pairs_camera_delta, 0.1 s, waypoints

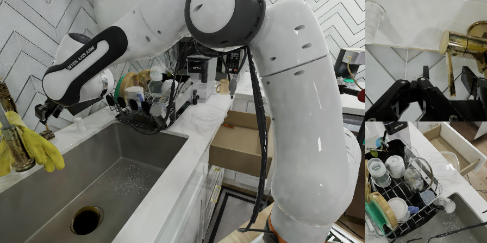R -479 -12 688, -61 62 50, -25 45 -86, 49. Camera 426, 0 -89 -46

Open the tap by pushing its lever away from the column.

position x=-24 y=+6 z=+13 rotation rx=+0.1 ry=+0.0 rz=+0.9 grip=+1
